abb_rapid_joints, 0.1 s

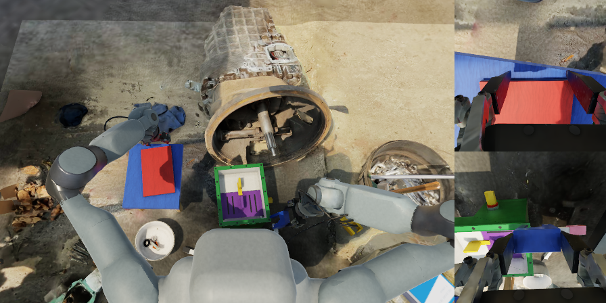R joints 33 25 -105 119 -149 26 33, 281 -185 259, -5 30 -95, -99 -12 2, 52. L joints -28 -52 100 -66 -148 36 -31, 587 317 228, 15 2 -99, 15 -99 0, 69. Camera 7 17 1583, 38 1 -93, 2 -100 -1
T_ROB_R: MoveAbsJ [33.3,25.4,-104.8,119.0,-149.4,26.3,32.9], vmax, fine, tool0;
T_ROB_R: g_MoveTo 52.0;
T_ROB_L: MoveAbsJ [-28.0,-51.9,100.3,-66.3,-148.2,36.5,-30.9], vmax, fine, tool0;
T_ROB_L: g_MoveTo 68.8;

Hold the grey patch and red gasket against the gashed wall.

T_ROB_R: g_MoveTo 11.4;
T_ROB_L: MoveAbsJ [-28.1,-52.6,101.9,-65.9,-148.5,35.9,-29.7], vmax, fine, tool0;
T_ROB_L: g_MoveTo 69.5;
